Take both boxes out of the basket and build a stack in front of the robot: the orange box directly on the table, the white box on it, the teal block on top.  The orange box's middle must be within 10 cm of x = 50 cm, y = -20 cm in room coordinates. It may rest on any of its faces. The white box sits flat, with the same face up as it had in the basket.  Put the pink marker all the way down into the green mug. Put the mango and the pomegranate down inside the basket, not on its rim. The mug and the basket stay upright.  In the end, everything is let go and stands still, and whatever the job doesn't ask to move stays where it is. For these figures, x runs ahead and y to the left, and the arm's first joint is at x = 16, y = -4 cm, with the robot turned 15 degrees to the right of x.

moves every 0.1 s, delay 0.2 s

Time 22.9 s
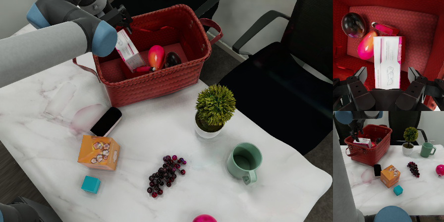C564 R461689407527596509416528452074

R511540502
R508529501500500501491
R505519500500500501491
R503511499500500501482
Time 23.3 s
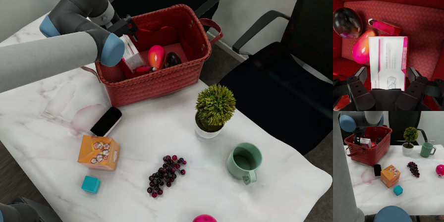C564 R464699408527596509417528452074

R502506499500500501482
R502504499500500501483
R501503499500500501487
R501503499500501501460
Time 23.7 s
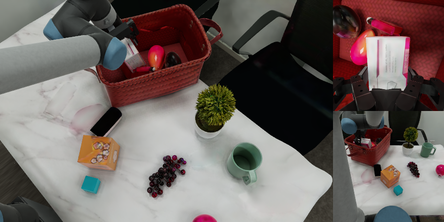C564 R464701408527596509417528452059

R501502499500501501460
R501502499500501500460
R501502499500500500460
R501502499499500500460
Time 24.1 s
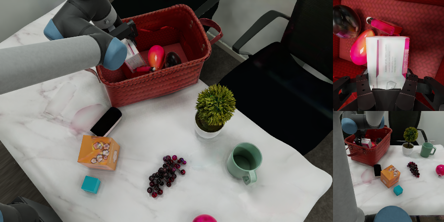C564 R464701408526596509416527453051

R501502499499500500460
R501502499
R501502499
R501502499
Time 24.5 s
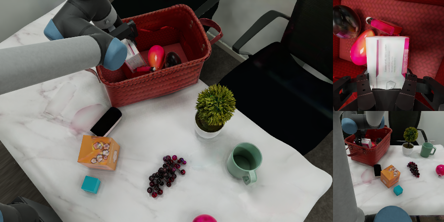C564 R465701408526596509416527453050

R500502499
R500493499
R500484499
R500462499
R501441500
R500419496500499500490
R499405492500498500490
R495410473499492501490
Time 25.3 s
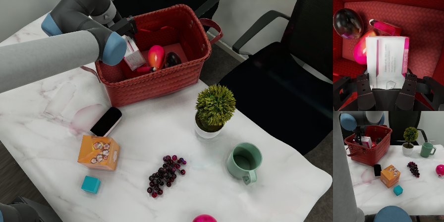C564 R465692408526596508416526452050

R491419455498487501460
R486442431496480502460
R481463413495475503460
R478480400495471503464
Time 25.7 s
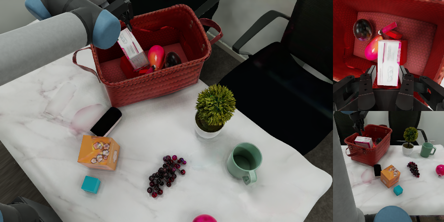C564 R463672401524597509419525446036

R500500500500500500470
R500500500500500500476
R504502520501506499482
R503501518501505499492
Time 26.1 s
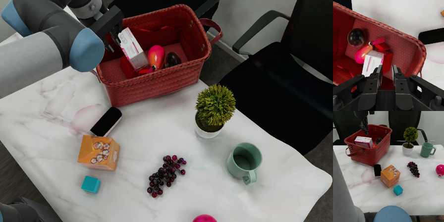C564 R461668386521597509428522434008

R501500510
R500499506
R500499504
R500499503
